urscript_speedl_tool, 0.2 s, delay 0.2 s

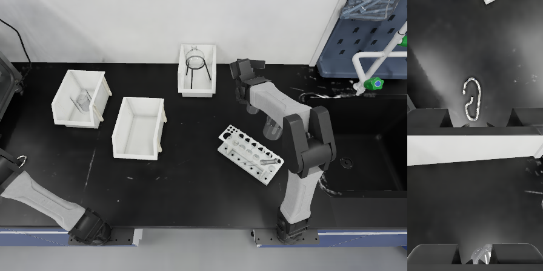R 172 741 602, 27 69 67, 96 -13 -25, 7. L -676 725 345, 14 94 30, 88 2 -48, 24. Camera 827, 0 86 52, 100 0 0

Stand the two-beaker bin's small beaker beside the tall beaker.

speedl(in_tool([-0.020, -0.015, 0.052, 0.00, -0.08, -0.04]), a=5) # right
rq_move(255) # right
speedl(in_tool([0.000, 0.000, 0.000, 0.00, 0.00, 0.00]), a=5) # left
rq_move(172) # left
